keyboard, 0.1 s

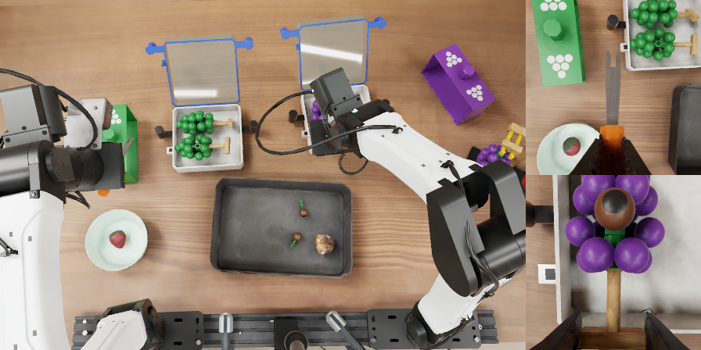R 131 843 343, -3 95 31, 99 -1 12, 36. L -244 670 229, 11 92 36, 99 -12 0, 15. Camera 902, -1 95 30, 100 1 0

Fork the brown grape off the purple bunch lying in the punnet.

R> a1 r6 w6 x2 L> x15
